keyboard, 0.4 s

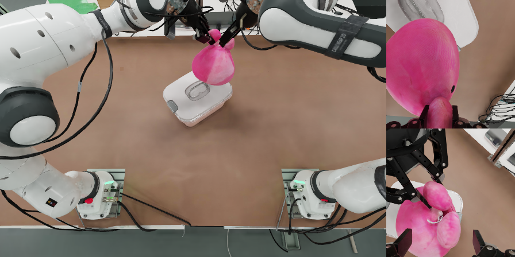R 128 495 523, -27 93 25, 67 -1 75, 84. L 65 519 552, 62 78 1, -3 2 100, 30. Camera 932, -1 95 32, 100 1 0

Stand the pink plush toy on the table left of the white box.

R> d12 r41 s11 L> a26 e1 x30
